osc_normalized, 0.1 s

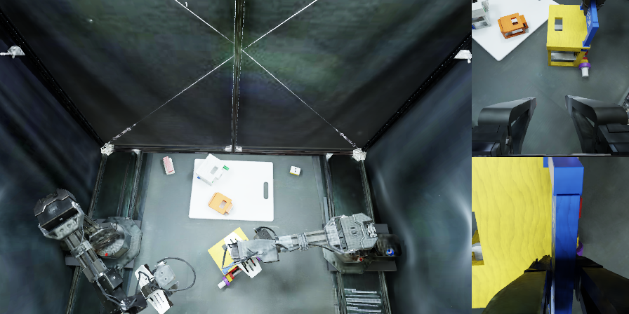R -68 -29 158, 0 -1 -100, -80 -61 1, 10. L -135 196 199, 39 -47 -79, -77 -64 0, 38. Camera -177 10 1254, 42 -2 -91, 2 -100 3

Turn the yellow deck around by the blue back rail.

[0.000, 0.004, 0.035, 0.014, -0.001, 0.010, 1.00, 0.000, 0.000, 0.000, 0.000, 0.000, 0.000, -0.22]
